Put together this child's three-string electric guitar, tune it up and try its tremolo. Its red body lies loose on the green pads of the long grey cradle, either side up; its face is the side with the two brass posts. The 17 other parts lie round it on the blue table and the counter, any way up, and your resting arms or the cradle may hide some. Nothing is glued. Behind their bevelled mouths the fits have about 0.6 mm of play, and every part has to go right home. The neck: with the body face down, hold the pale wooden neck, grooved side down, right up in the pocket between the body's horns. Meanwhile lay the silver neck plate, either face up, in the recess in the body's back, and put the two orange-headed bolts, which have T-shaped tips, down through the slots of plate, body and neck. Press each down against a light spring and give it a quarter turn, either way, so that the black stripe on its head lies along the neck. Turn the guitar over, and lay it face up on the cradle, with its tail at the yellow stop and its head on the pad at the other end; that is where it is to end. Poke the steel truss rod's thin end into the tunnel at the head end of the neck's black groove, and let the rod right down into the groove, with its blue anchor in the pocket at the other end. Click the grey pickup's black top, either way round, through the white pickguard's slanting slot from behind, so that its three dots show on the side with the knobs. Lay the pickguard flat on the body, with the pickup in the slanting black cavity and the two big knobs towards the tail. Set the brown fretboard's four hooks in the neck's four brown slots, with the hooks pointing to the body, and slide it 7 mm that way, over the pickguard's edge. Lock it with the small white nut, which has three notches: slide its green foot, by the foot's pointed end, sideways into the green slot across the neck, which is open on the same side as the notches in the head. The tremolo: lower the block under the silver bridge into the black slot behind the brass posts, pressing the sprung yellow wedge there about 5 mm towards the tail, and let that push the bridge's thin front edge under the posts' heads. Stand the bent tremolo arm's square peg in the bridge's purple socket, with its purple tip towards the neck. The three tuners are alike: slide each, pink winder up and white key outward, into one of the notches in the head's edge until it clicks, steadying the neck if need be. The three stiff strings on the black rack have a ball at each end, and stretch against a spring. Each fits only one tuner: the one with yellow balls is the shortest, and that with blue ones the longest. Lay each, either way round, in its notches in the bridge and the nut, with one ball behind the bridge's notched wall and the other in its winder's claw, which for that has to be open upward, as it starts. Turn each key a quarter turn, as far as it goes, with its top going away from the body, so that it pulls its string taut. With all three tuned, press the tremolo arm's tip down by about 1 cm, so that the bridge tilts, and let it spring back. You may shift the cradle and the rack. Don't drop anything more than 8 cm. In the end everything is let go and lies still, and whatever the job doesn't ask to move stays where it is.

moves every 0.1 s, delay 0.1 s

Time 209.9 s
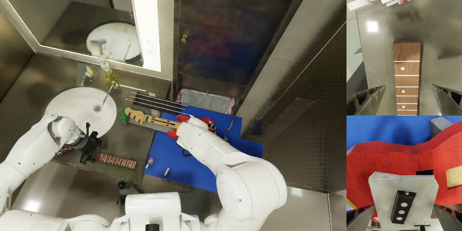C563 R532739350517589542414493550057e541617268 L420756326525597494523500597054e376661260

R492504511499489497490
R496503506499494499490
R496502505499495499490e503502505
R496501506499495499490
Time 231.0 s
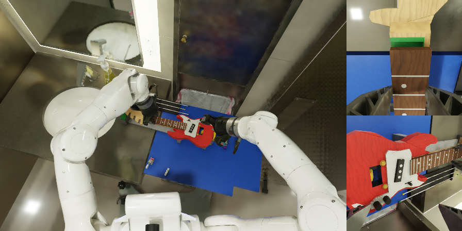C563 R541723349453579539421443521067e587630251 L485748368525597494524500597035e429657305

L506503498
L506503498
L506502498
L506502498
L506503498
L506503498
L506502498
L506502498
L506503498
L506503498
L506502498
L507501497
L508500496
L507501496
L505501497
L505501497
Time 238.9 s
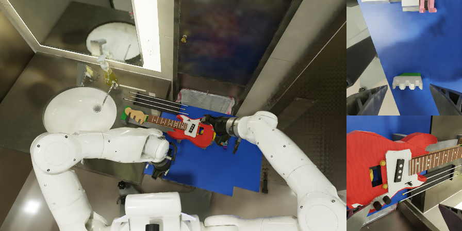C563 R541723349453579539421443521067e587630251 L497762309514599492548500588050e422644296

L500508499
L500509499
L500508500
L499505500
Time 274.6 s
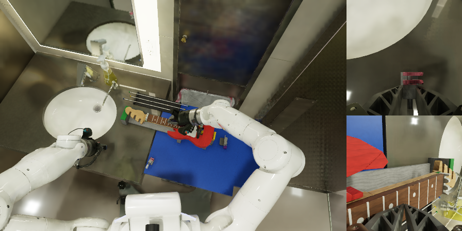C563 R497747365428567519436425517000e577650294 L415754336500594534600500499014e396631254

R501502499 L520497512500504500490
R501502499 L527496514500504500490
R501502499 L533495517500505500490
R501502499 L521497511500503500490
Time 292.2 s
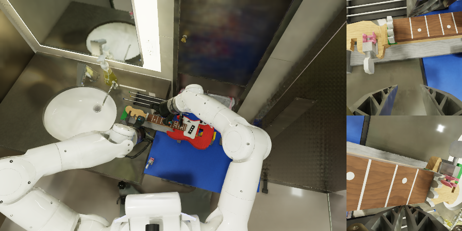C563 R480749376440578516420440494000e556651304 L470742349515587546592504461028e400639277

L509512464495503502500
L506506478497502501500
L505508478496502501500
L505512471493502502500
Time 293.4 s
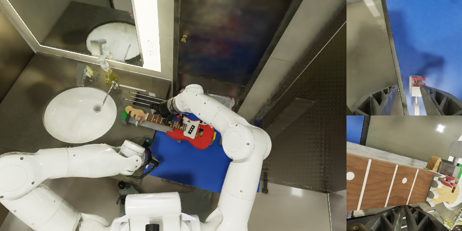C563 R480749376440578516420440494000e556651304 L476753322512595527589501455028e402639280

L502504491498501500500e496508505
L503504490497501500500
L502504491
L502504492498501500500
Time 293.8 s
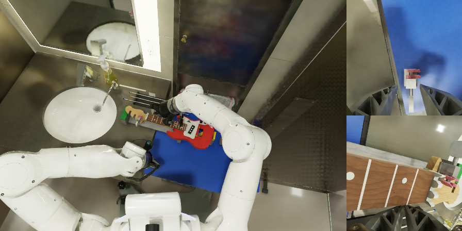C563 R480749376440578516420440494000e556651304 L476754319512596525589501455028e402641282

L501503494
L501501497
L501500498
L501500498
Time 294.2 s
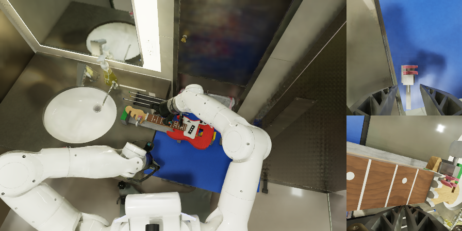C563 R480749376440578516420440494000e556651304 L476755318512596524589500454028e402641282

Le499504503
Le499504503
hold
hold
hold
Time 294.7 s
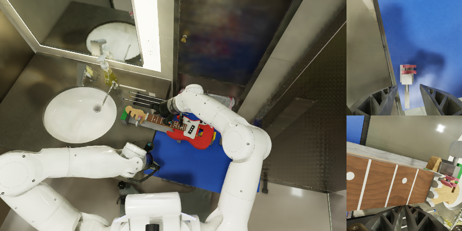C563 R480749376440578516420440494000e556651304 L476755317512596523589500454028e402642282

L500508502
L500515503
L499515503
L499512503
L500509504
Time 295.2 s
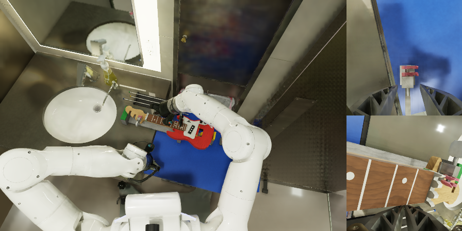C563 R480749376440578516420440494000e556651304 L476759318512596523588500453028e403644285

L501508503e500511509
L501505503e498510507
L501505503
L501506504
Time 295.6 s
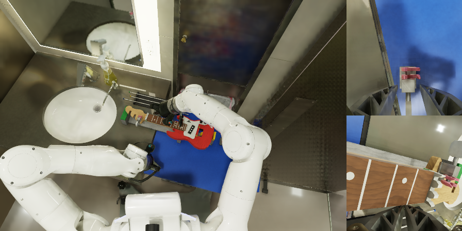C563 R480749376440578516420440494000e556651304 L477763318512597523588500453028e403647288

L501507503
L501506502
L500503502
L500501502
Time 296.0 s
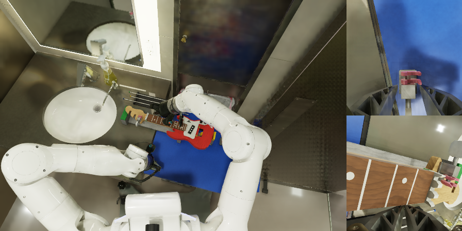C563 R480749376440578516420440494000e556651304 L477765319512597523589500453028e403648289

L500500502
L500500502
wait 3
L500500501500499500471
L500500500500499500471
L500500500500500500485
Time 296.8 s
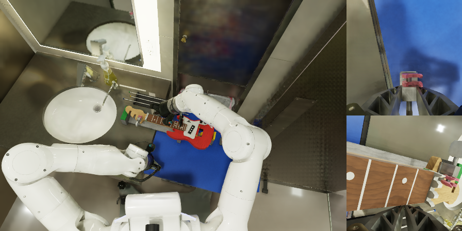C563 R480749376440578516420440494000e556651304 L477765320512596523589500454014e403648289

L499500500500500501487
L500500500500500501487
L500500500500500500487
hold
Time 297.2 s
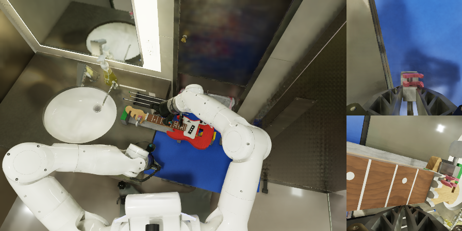C563 R480749376440578516420440494000e556651304 L477765320512597523589500454014e404648289

hold
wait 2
L498483500499500500490
L495467502498500499490
L484456513497500495490
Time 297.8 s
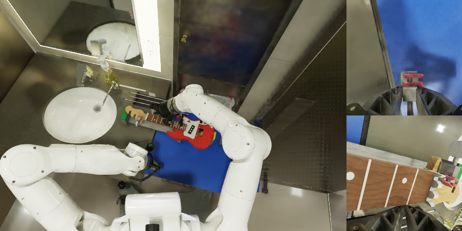C563 R480749376440578516420440494000e556651304 L476761319512597521589499454014e401647286

L473456518494500493490
L466460526495499493490e463515468
L465464530496498495490e474514476
L469478533501496499490
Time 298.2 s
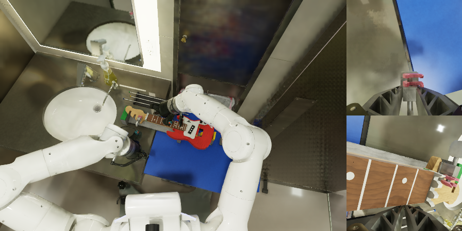C563 R480749376440578516420440494000e556651304 L465745325520597513588488453014e388649273

L476489534506496502490
L477495530506496504490
L485497519504497503490e504492498
L487502521506497504490e507490500
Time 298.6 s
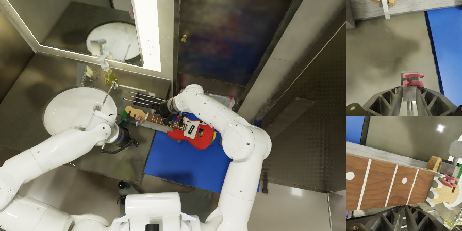C563 R480749376440578516420440494000e556651304 L455740337517597519590493457014e386651271

L484505529509495506490
L483506529510495507490
L486508529509495506490
L490509531507495505490
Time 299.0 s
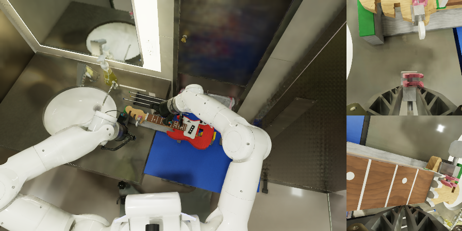C563 R480749376440578516420440494000e556651304 L449742348507595532593506463014e388649273

L490509532506495505490
L493505522505497503490
L503504515499498498490
L510503514494498496490
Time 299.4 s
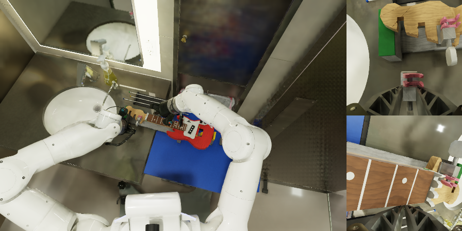C563 R480749376440578516420440494000e556651304 L446745358501592538594512468014e392648278

L511501515494498496490
L509500514496498496490
L506501510497499497490
L505502507497499498490
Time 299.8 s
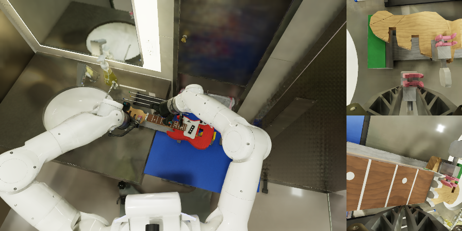C563 R480749376440578516420440494000e556651304 L450747362505595531595505469014e397649284

L504503505e509496505
L504503505499500498490e509495504
L502503506498500498490
L501503507
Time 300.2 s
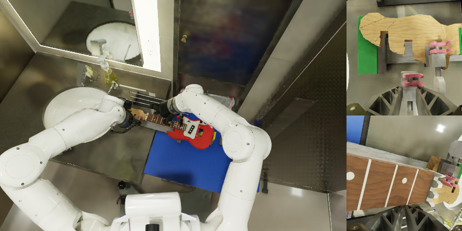C563 R480749376440578516420440494000e556651304 L452748364508596527595501469014e400648286

L502504505499499499490
L502501503
L501499502
L501499501
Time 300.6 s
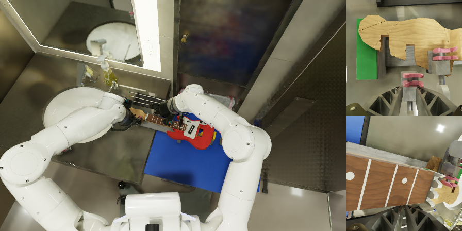C563 R480749376440578516420440494000e556651304 L453749365509596526595500470014e401649288

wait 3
L502499503
L503499506
L503499507
L502500507
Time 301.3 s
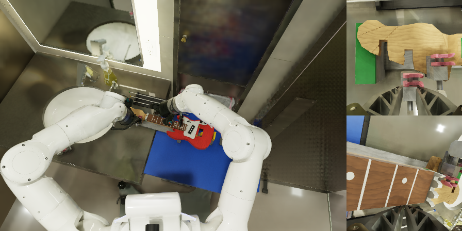C563 R480749376440578516420440494000e556651304 L454749367509596526595500470014e402649289

L502500505
L502499506e509494502
L502499507e511493503
L499498507
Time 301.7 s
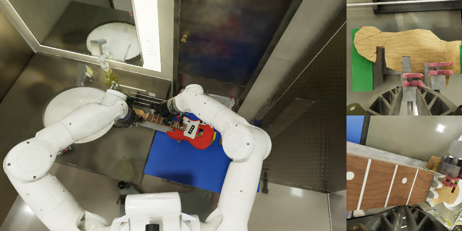C563 R480749376440578516420440494000e556651304 L455750369509596526595499469014e405648290

L499499504
L499499502
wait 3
L500499503
L500499505
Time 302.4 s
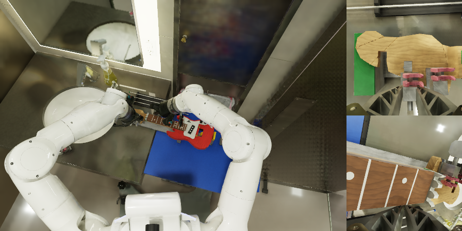C563 R480749376440578516420440494000e556651304 L455749370509596526595499470014e406648291

L501499507
L502499508
L502498508e511495503
L502498508e512494503
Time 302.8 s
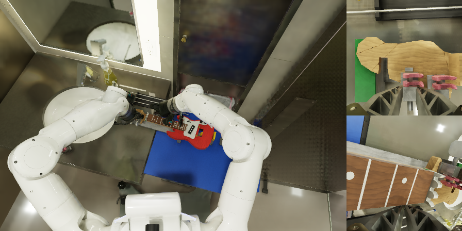C563 R480749376440578516420440494000e556651304 L455749372509596525595499470014e408648292

L502498508
L502499508
L501499506
L500498503
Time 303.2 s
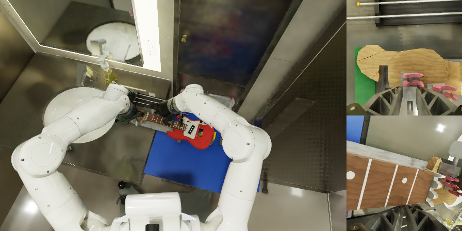C563 R480748376440578516420440494000e556651304 L456749375509596525595499470014e411647293

L500498502
L500499502
L500499502
L500498502
L500499502
L500499502
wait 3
L500499501500500501514
L500499501500500501512
L500500499500500500509
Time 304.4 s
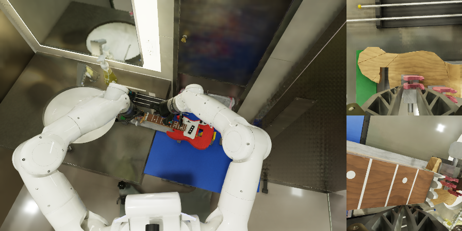C563 R480749376440578516420440494000e556651304 L456749376508596526595500470020e411647294

L501502496
L501502496
L500502497
L500502497
L500501498
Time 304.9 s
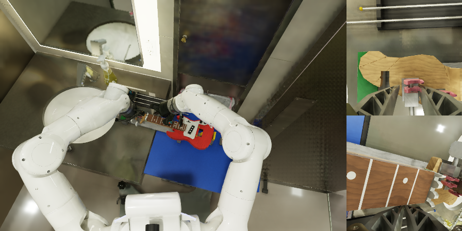C563 R480749376440579516420440494000e556651304 L456749376508596527595500470024e411647293

hold
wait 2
L498489497
L497477493
L486477489493499498500
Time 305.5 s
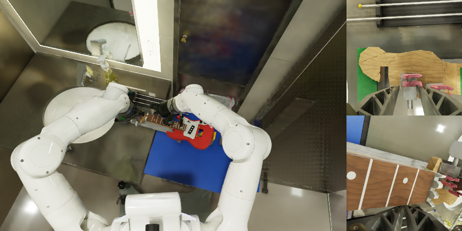C563 R480749376440579516420440494000e556651304 L456746374508596526595500470024e411646292

L475484484486497496500
L480491494491497497500
L478494495491497498505
L472496487485497497505
